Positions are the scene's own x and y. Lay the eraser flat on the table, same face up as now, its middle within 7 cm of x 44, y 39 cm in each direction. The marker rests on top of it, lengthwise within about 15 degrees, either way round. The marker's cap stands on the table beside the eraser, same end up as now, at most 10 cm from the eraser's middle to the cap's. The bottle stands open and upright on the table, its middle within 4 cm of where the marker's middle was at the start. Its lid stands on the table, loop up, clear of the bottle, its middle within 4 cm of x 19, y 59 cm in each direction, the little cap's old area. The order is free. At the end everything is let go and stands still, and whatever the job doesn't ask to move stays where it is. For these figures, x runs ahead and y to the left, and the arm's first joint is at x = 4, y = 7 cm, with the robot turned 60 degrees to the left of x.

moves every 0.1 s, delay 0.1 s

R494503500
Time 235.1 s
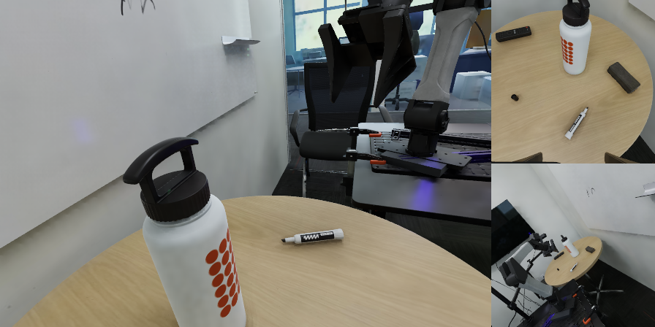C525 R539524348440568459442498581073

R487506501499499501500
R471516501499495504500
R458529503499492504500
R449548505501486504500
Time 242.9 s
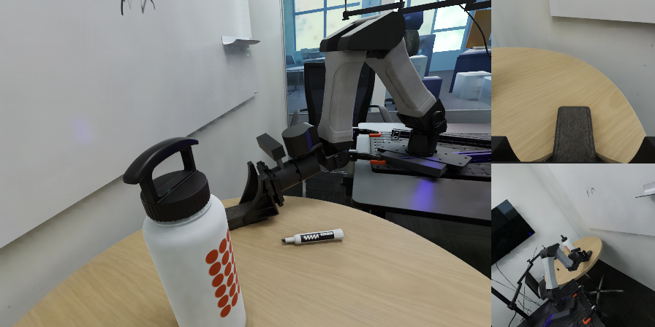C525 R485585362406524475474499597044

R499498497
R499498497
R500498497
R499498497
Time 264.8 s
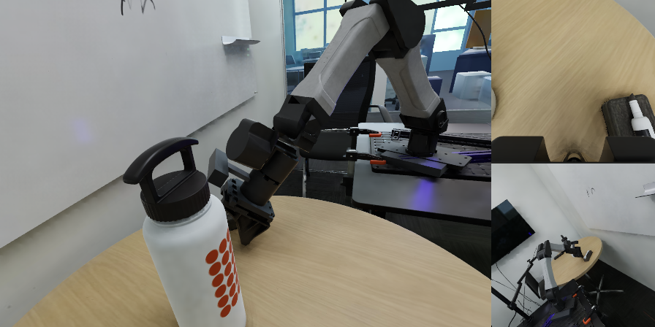C525 R486587343436577496493499600014

R501501500
hold
hold
hold
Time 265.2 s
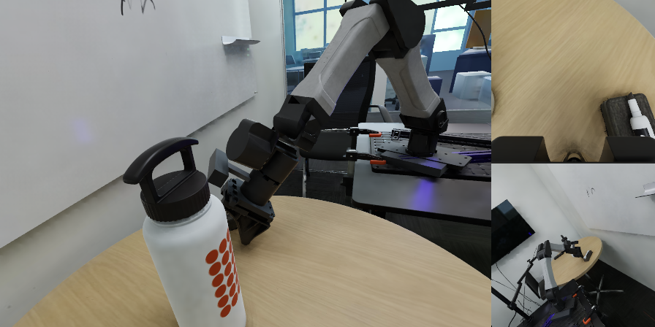C525 R486587343436577497493499600014

R501501500500500500531
R500500500500500500531
R500498500500500500525
R499496499
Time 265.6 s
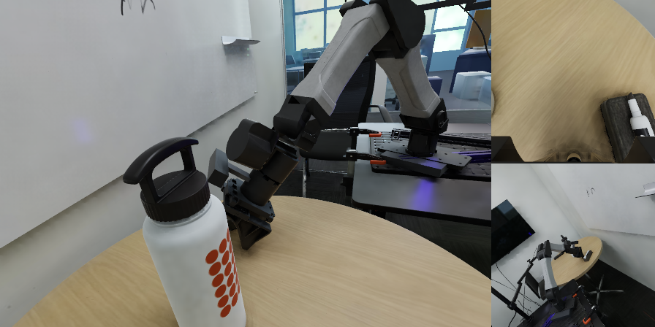C525 R486587343436577497493499600044

R497489499499500502500
R495482497498500504500
R491467495496500507500
R488453493494500510500
R486441491494496513500
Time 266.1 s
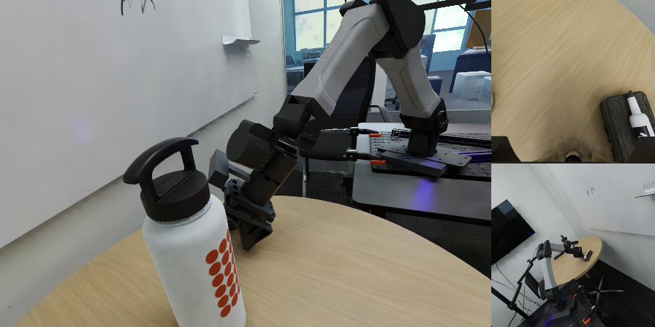C525 R487587344437578497493499600044

R486432488494491516500
R489421484494483520500
R496418482495476521500
R505421481496471520500
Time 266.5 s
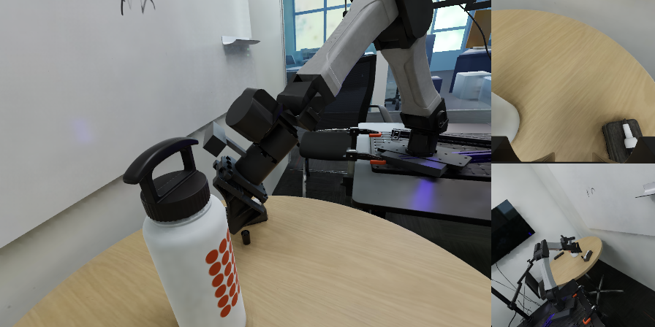C525 R481567339424564485484503599044

R509424479497469520500
R510427480496467520500
R511427481495467520500
R511427483493467520517
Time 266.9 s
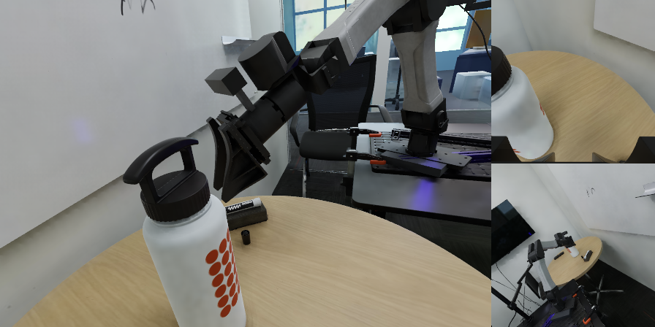C525 R481546332421546460456503590044

R513426481491466520517
R514427480489465520508
R514424479487465520500
R514421480485465521500
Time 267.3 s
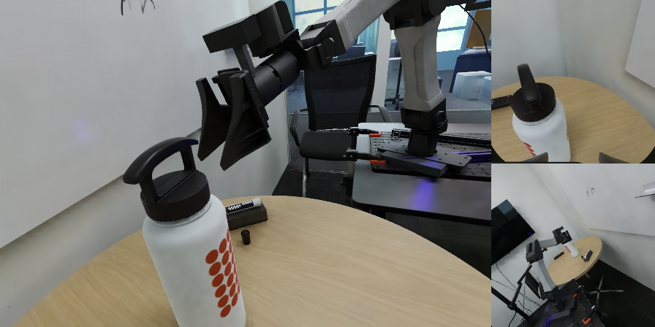C525 R481531328431528434432505573060

R514420481484466521500
R515441485487471516500
R515464489490476509500
R510492485495483503500
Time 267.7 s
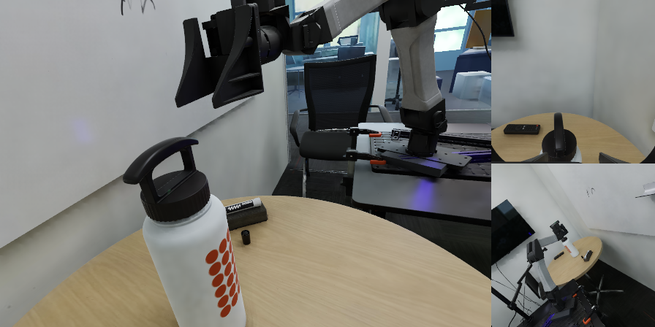C525 R481509323448503415415498552060

R503507480498489499500
R499508479499493500500
R497502479499496501500
R501494482499496503500
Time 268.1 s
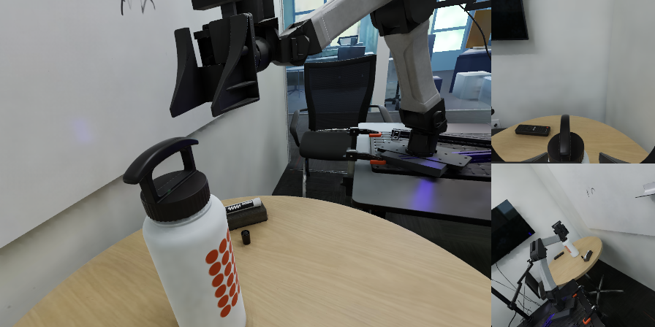C525 R479515319453504412412501547060

R503489488498497503500
R502488494498498503500
R502489497499498503500
R502490497499498503500
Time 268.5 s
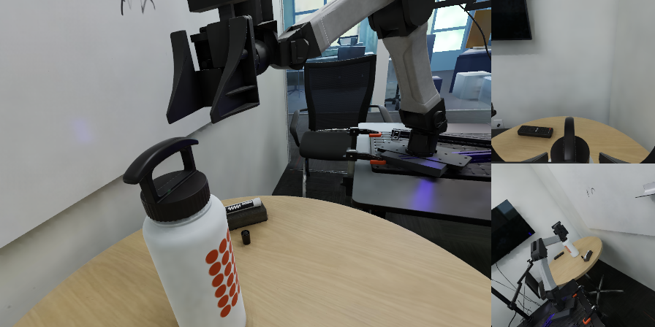C525 R480515317455503411411501545060

R502491497499499503500
R502493497
R502495498
R502496498
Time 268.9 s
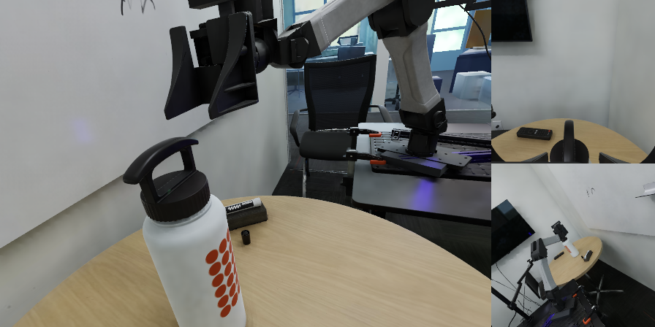C525 R480514317455502411411500545060

R502496498
R502497499
R501498499
R501498500
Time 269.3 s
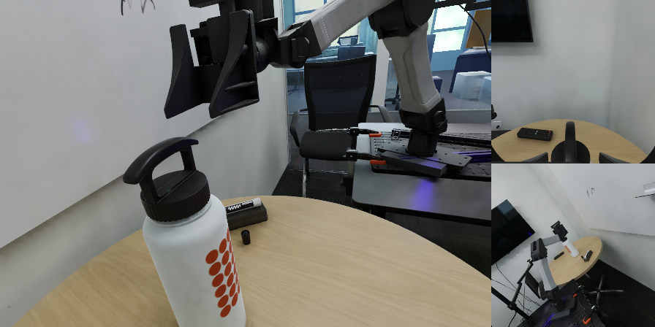C525 R480513316455501411411500545060

R501498500
R501498500
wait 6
R499500496
R497502491
R492507480500499500500
R487516470
R483528468501500497500
R481535471502502495500
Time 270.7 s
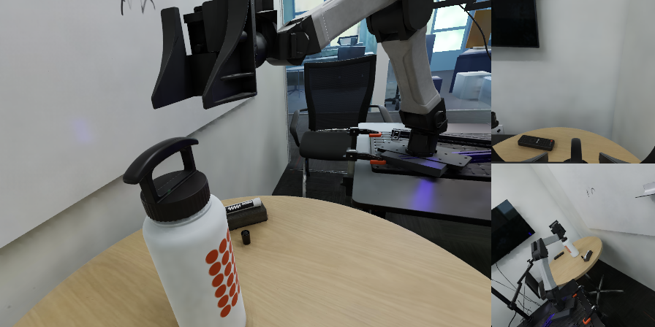C525 R479511307460498409409497540060

R482531480502503496500
R484524488501504497500
R487516496501504497500
R489513500501504498500
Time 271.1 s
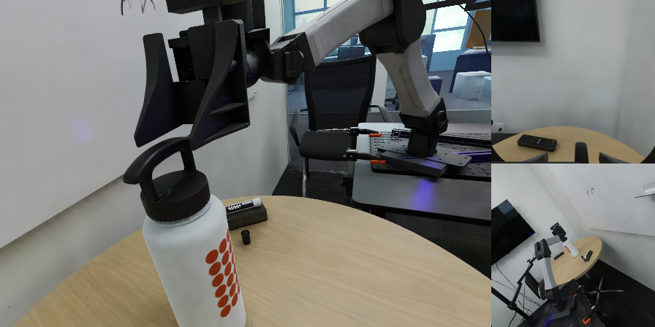C525 R476516301460499408408498540060

R491513501501504498500
R492515501501503497500
R492516501501503497500
R493516501501503497500
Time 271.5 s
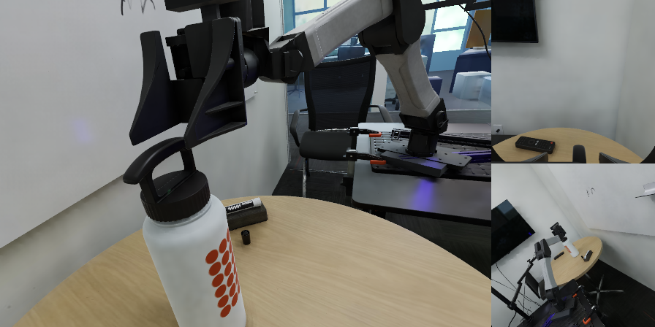C525 R476516301459499409409498541060

R494514501501503497500
R496510501
R498505501
R499503501
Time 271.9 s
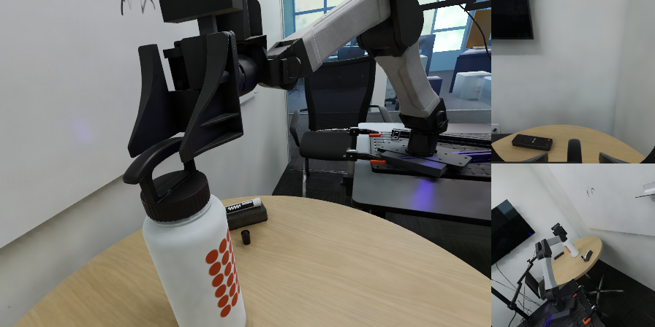C525 R474518301457500410410499543060

R500503500
R500503500
R501503500
R501502500
R501502500
R501502500
R501502500
R501502500
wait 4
R500502500501499500460
R500502500501499500460
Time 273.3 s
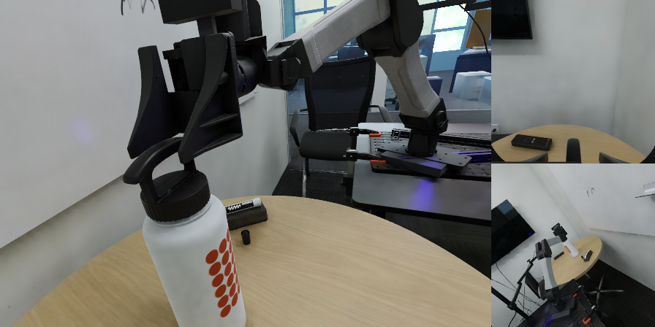C525 R474519301457500410410499543053

R500502500500499500462
R500500500500500500483
R500501500500500500493
R500500500500500500493
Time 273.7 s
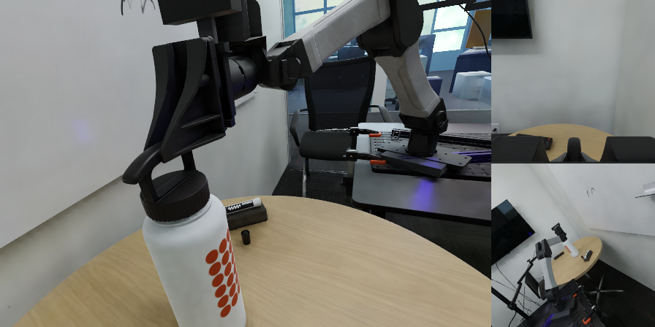C525 R474519301457501410410500543015

R500500500500500500493
R500496500
R500493500
R500484500
R500475500
R500469500
R500464500499500504490
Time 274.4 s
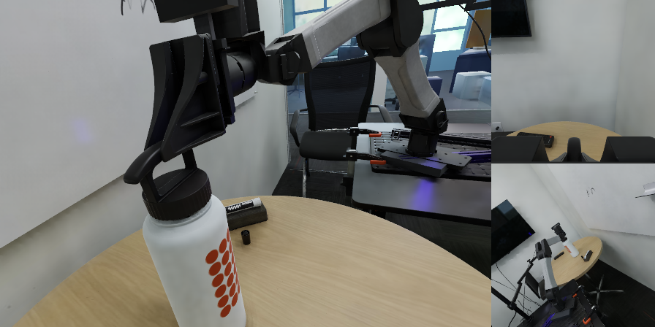C525 R474519301457505410410503543015

R499465500498500505490
R499469500497500506490
R499474500498500505490
R500477500498500505490
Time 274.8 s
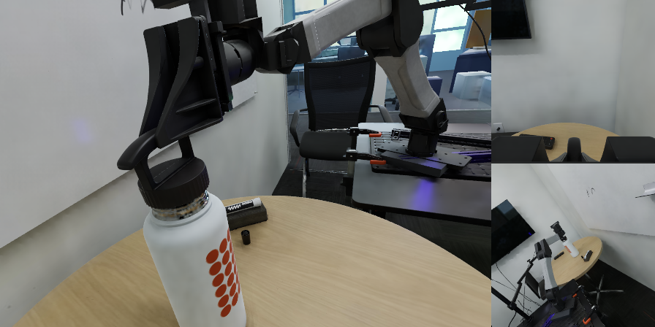C525 R474516301457505410410503543015

R499477500498500505490
R499478500498500505490
R500480501498500505490
R500488501499500503490
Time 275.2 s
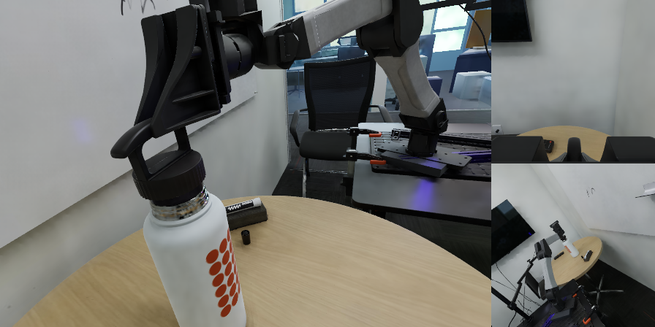C525 R474512301457503410410501543015

R501493501
R501493501
R501493501
R501493501
R501493501
R501494501
R501494501
R501495501
R501495501
R501495501
R501495501
R501495501
R501495500
R501495500
R501495500
R501496501
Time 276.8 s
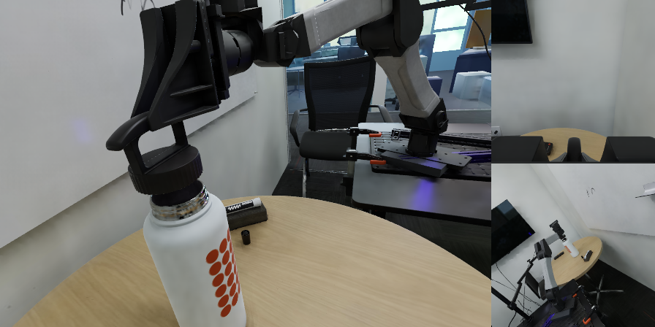C525 R473511301457502410410500543015

R501497501
R501498500
hold
hold
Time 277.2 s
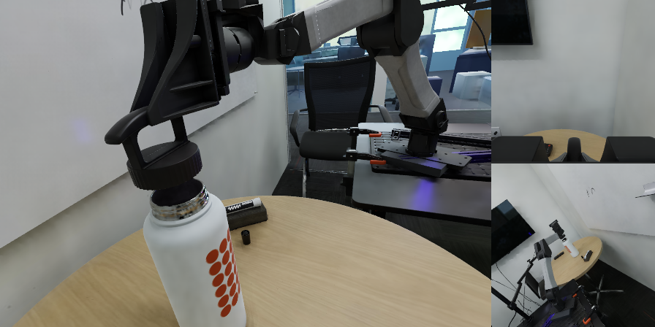C525 R474510301457501410410499543015

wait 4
R502495500500502499490
R503489500500504499490
R517481497500509499490
R530475494499514500490
R548487490499520499490
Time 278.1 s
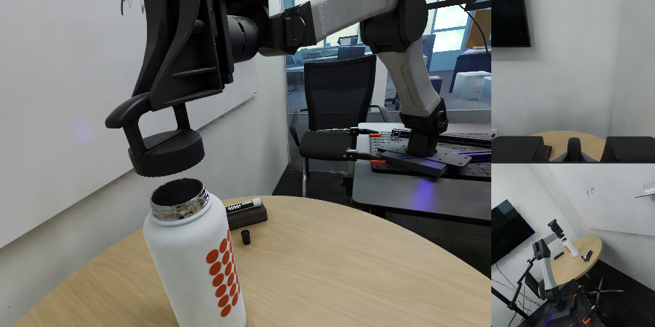C525 R478504301452501412412499548015

R555504488500524498490
R552536491501528494490
R543560496502531492490
R532582501504532491490
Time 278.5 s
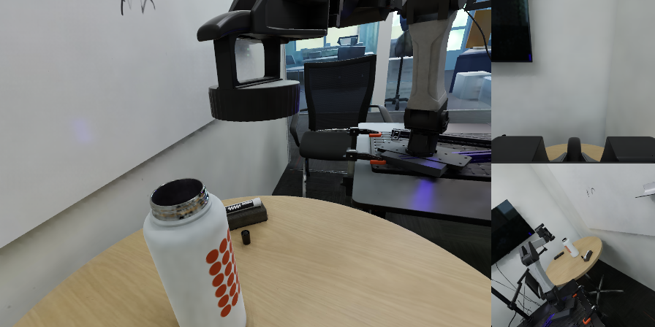C525 R502498293438493422422498563015

R525592506504533490490
R520596510505532491490
R518595512504530492490
R513600512505528493490
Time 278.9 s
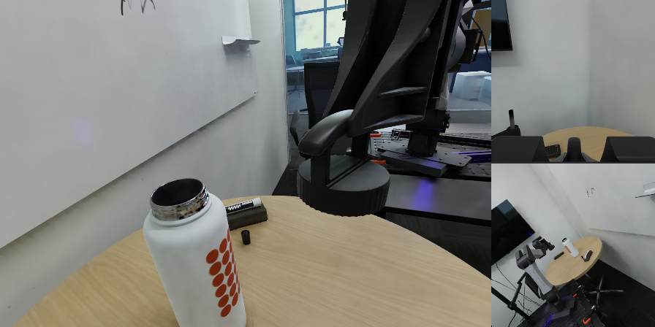C525 R514515291421491440440502580015

R510617511508527491490
R507629513511525489490
R507628515511524490490
R505615516510522492490
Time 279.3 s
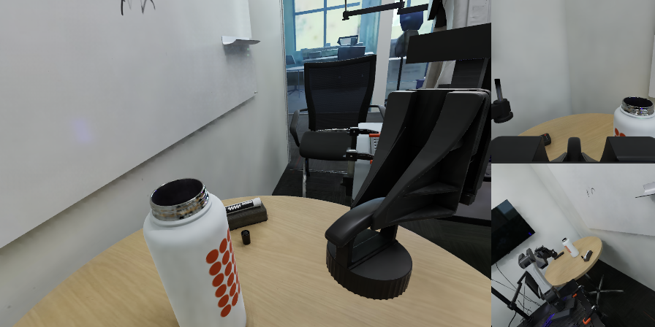C525 R518541289410493458458505590015

R505605517509520492490
R503586517508516494490
R501567514506513495490
R500547509504509497490
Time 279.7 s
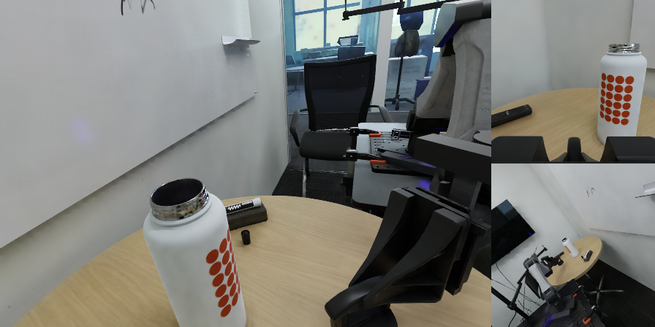C525 R519564292404498472472501596015

R501538506503506498490
R503533506504504497490
R504532506505503497490
R504530506505502497490
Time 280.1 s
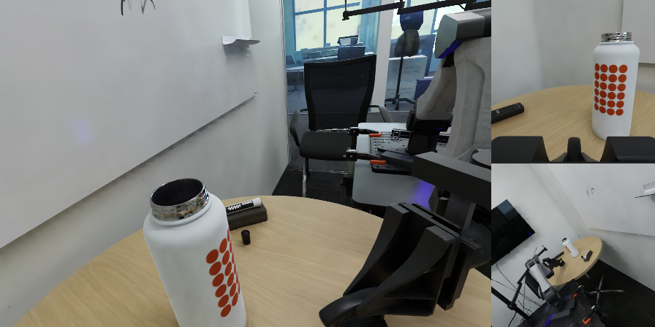C525 R518566292403497475475503597015

R504530505505502497490
R504530505506502497490
R504530505506501497490
R504525505505501497490
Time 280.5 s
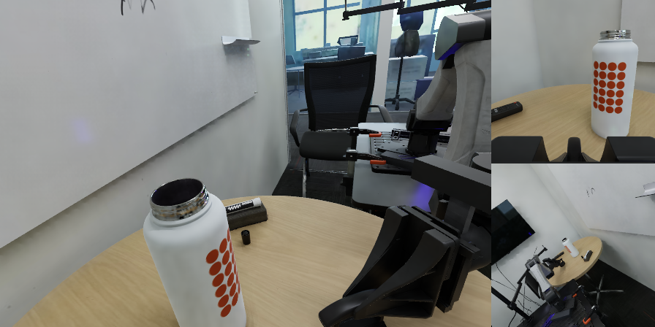C525 R518569293403498476476502597015

R503515504503501498490
R502507503
R501505502
R501505502
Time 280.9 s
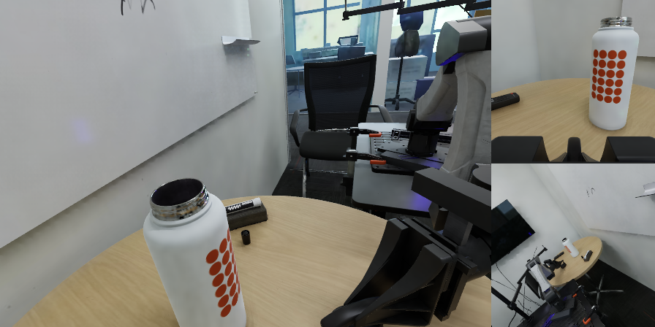C525 R519572293403500477477500597015

R501504501
R500503501
R500503501
R500502501
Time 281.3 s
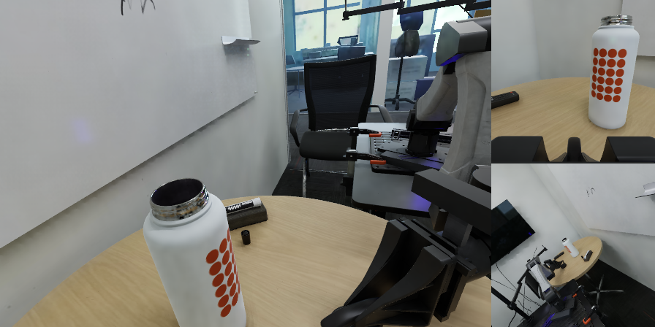C525 R519573293403500477477499597015

R500502501
R501502501
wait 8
R500499500500500500538
R500496500500500500538
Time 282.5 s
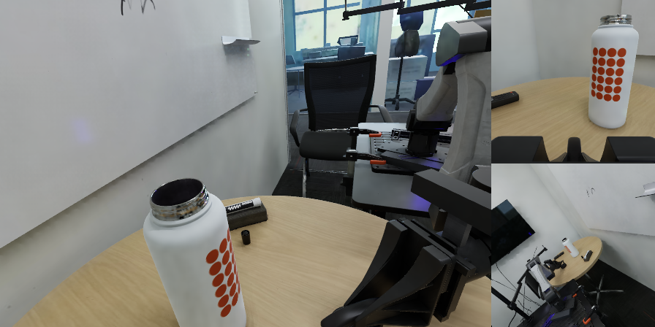C525 R519573294403501477477500597022

R499494499499500501531
R498489497498500501509
R498481495496500502500
R497474494495500503500
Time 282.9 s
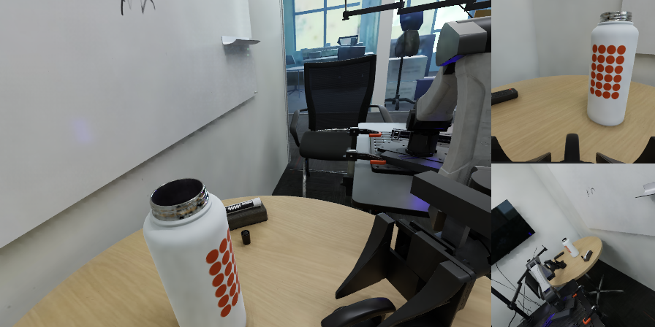C525 R519574294403502477477499597052

R496460493492500504500
R495446491489500505500
R493439493490498504500
R491438496491496503500
R482433507494491500500
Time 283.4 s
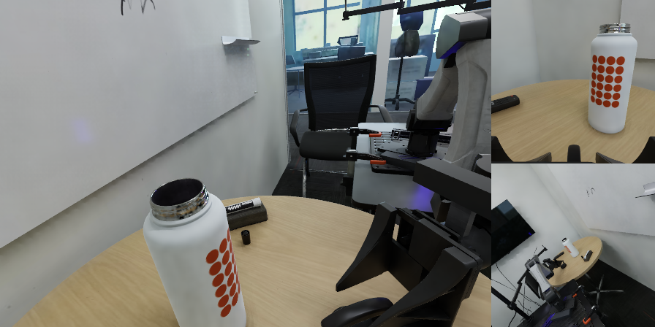C525 R519566293403500476476501597052

R472429516496488498500
R459417523496486498500
R454406522494483499500
R454405517495481499500
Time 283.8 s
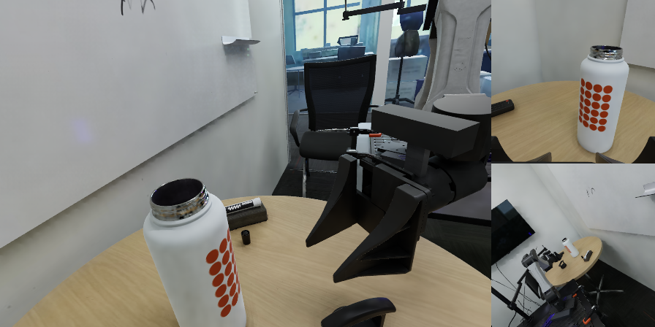C525 R508552304406513469469496595052

R452403511495479500500
R453401504494479502523
R455400502494479504523
R468413498495481505511
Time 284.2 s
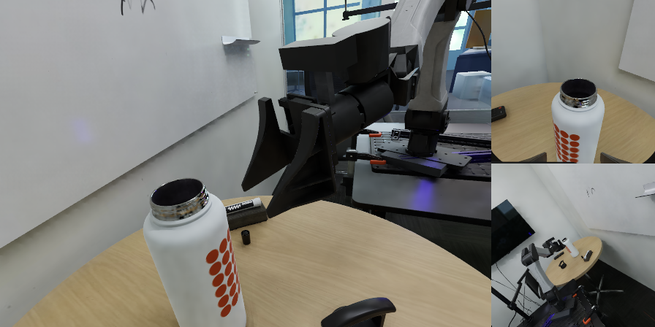C525 R491536312413525458456499590076

R478426495496483507500
R485453489498487507500
R486474485498490506500
R484491485499494505500
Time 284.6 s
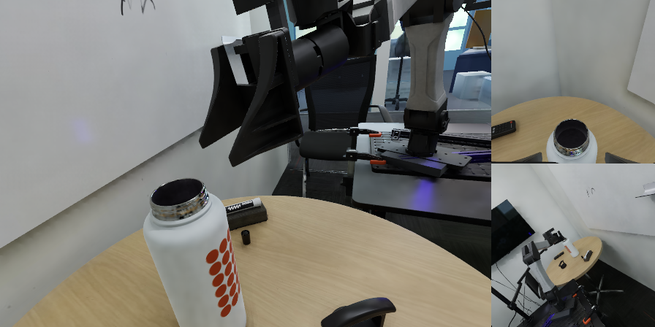C525 R485523310418521447446501584074

R481501488500496504500
R484494493499498505500
R488480497498498506500
R490470499497499507500
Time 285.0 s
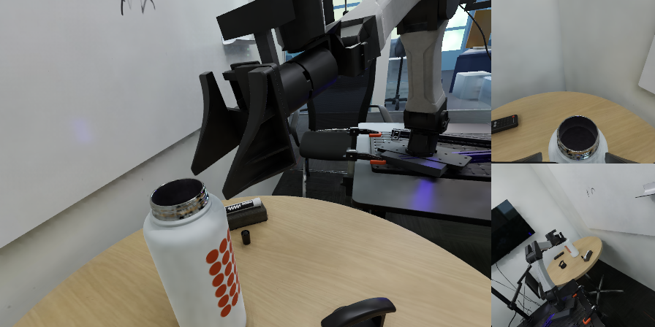C525 R483531307420525446444501583074

R491468500497499508500
R491470501497499507500
R492472501498499507500
R493476501498499506500
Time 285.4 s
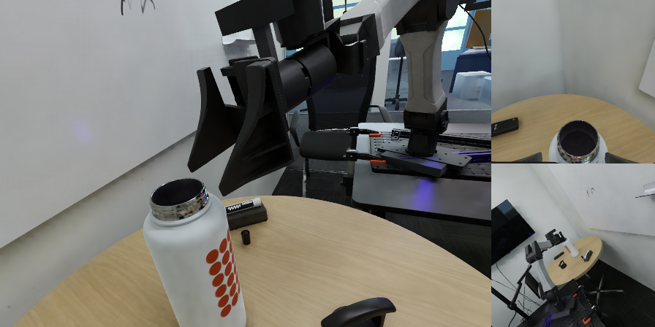C525 R482528307420523445444500583074

R496484501499500504500
R499492500
R500495500
R501496500
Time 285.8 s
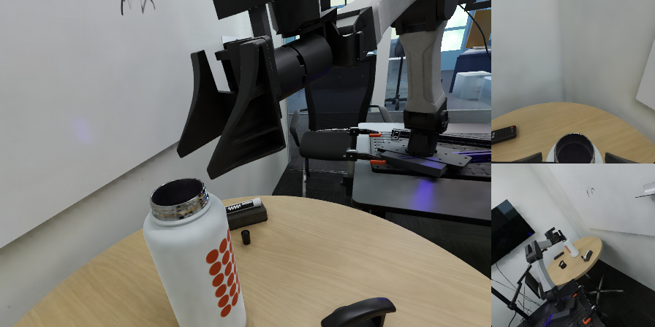C525 R480524307419519445443499582074

R501496500
R501497500
R501497500
R501497500
R501497500
R501497500
R501497500
R501497500
R500497500
R501497500
R501498500
R501498500
R500498500
R495503497
R489508493
R481519488
R475536483
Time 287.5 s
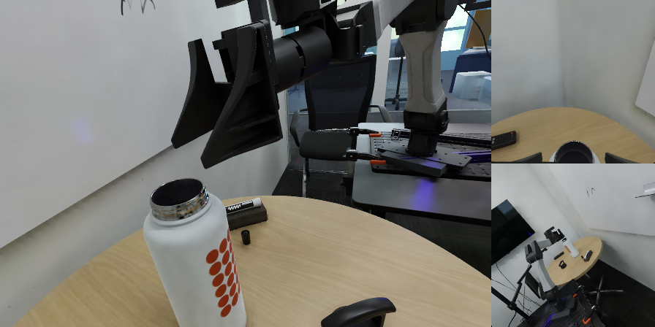C525 R478518306418513444443499582074

R477550485503500495500
R482554488504500494500
R489540493503500495500
R493526496502500497500
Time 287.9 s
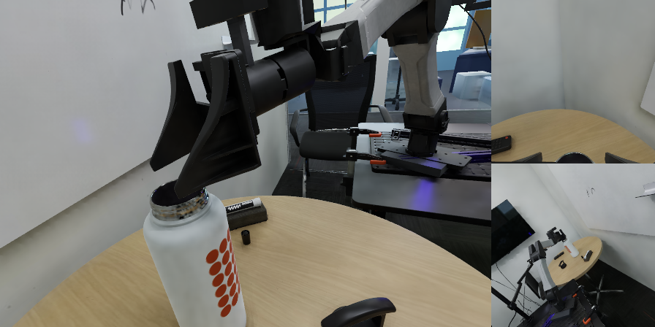C525 R473527302419516444443499582074

R495519497
R495520498
R495523498502500497500
R496523498502500497500
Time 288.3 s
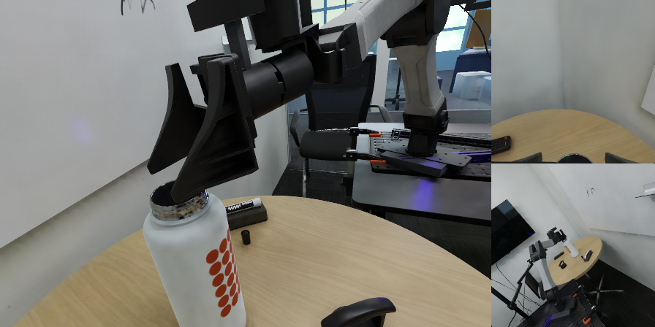C525 R473526302418516444443499582074

R496522499502500497500
R498518500
R499510500
R500503501
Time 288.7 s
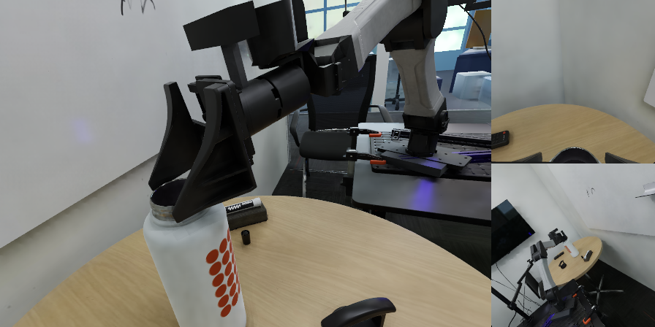C525 R472532301419519444443499582074

hold
hold
R500501501500500500469
R500501501500500500469
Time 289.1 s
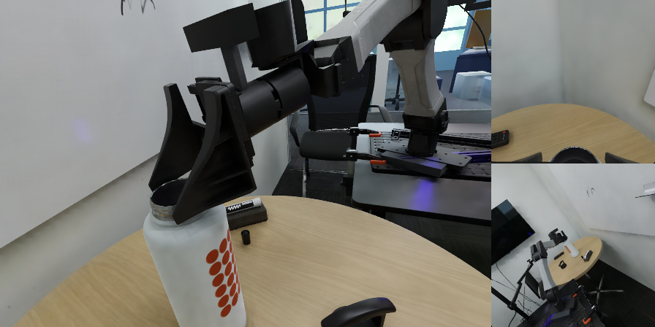C525 R472532301419518444443499582060

R500502501500500500484
R500502501500500500491
R500502501500500500491
R500502501500500500491
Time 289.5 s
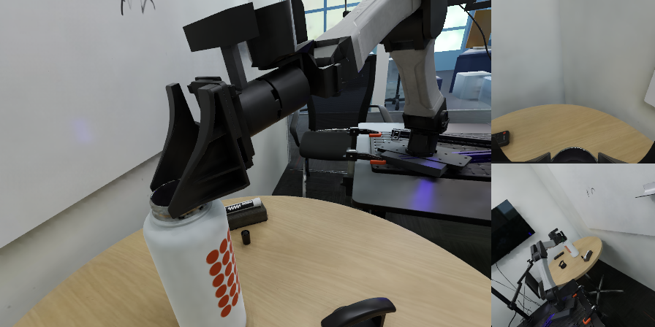C525 R472532301419518444443499582054

R501495502
R501488502499500501490
R502481502498500503490
R503474503497500504490
R509474508498500503490
R515473513498500503490
R527471522
R536469529
R542468533499500502490
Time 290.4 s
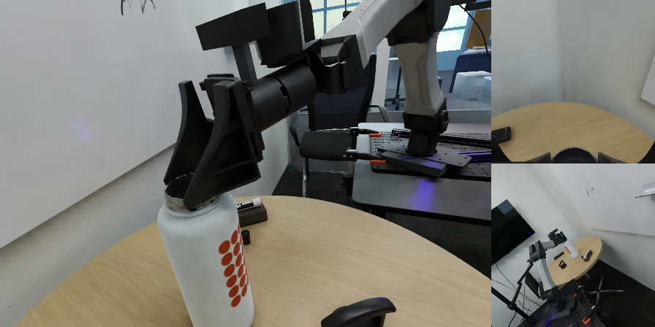C525 R478532307419519445443499582054

R543468533498500503490
R543467532498500504490
R543467532497499504490
R543468532497499505490
